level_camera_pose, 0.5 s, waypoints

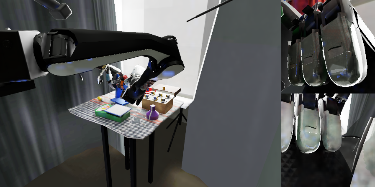R -63 254 871, -77 -12 63, -59 51 -63, 31, tips 52 101 66, 58 47 73, 21 78 1, 33 77 -15, 45 76 -30. L -157 345 995, 48 55 -68, 71 21 67, 15, tips 30 -100 66, 31 -62 74, 12 -85 1, 27 -83 -11, 43 -81 -24. Camera 416, 0 37 93, 100 0 0
R484564468423488563441551437031t500500500i500500500m500500500r500500500l500500500 L461586499548555432571521567015t500500500i500500500m500500500r500500500l500500500

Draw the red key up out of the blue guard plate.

R479563472423484562439550438000t500491498i499508497 L461586499549555432570521568000
